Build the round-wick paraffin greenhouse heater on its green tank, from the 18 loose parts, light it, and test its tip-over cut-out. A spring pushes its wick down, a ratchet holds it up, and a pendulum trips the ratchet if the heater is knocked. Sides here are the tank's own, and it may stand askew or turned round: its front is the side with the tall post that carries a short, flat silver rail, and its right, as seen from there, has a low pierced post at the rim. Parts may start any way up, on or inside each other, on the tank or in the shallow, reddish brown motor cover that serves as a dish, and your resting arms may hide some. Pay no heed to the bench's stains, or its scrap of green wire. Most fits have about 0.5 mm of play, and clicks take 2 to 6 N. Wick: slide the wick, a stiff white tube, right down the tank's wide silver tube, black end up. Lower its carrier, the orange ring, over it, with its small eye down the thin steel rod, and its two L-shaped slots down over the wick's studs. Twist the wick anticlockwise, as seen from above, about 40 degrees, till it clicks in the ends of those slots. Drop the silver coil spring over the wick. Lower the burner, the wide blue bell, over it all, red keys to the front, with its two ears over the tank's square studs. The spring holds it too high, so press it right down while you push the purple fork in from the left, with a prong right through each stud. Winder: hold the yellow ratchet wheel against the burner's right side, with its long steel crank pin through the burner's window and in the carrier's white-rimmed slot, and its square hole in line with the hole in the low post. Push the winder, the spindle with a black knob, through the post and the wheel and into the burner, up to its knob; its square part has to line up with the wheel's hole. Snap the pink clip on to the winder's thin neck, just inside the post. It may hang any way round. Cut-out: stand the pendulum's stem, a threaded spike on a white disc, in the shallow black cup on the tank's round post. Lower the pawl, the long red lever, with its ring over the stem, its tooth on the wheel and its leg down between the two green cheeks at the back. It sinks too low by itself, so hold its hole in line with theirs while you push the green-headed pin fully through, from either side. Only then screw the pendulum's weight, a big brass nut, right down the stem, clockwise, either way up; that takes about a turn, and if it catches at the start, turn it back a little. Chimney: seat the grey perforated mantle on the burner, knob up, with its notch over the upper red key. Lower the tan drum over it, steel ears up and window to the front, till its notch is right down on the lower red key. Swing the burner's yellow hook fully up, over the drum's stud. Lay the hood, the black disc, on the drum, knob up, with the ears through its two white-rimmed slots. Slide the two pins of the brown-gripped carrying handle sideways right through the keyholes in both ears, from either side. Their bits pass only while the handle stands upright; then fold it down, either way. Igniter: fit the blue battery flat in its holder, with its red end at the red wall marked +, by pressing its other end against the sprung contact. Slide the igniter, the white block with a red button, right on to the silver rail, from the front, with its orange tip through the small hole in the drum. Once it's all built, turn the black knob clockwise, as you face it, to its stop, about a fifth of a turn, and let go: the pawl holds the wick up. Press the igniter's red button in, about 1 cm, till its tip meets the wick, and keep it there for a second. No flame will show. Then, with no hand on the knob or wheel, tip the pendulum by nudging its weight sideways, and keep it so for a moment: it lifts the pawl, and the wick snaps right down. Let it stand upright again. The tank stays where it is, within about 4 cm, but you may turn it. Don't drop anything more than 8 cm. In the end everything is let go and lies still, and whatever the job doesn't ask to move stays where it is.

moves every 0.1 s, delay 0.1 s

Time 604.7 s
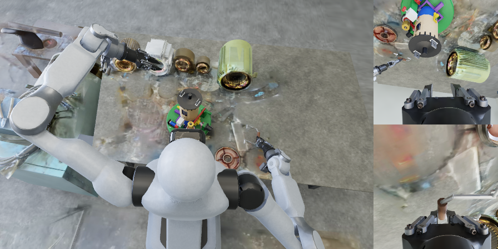C562 R607809393490561578408464516018e617745245 L474701431574565519474501596037e389653331

R433458527510497530490e501510513
R438452524509498530490e501510513
R441447522510497530490e501510514
R447444519509497530490e501509514
